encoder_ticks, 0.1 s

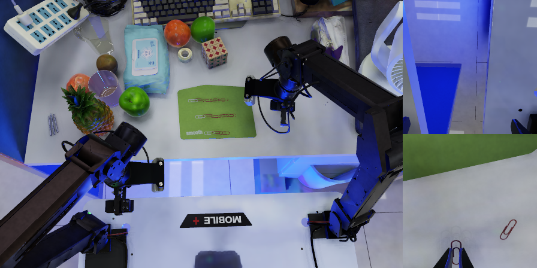R joints 21 106 74 -57 0 -59, 315 -187 42, 0 0 -100, 98 -18 0, 7. L joints -36 63 43 -70 -1 56, 125 217 76, 0 1 -100, -100 3 0, 87. Camera -31 36 871, 32 -1 -95, -6 -100 -1
2286,3248,2885,1404,2046,1373,7,1636,2760,2543,1248,2037,2680,87

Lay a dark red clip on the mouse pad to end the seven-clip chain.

2333,3311,2973,1371,2049,1402,0,1636,2760,2543,1248,2037,2680,87
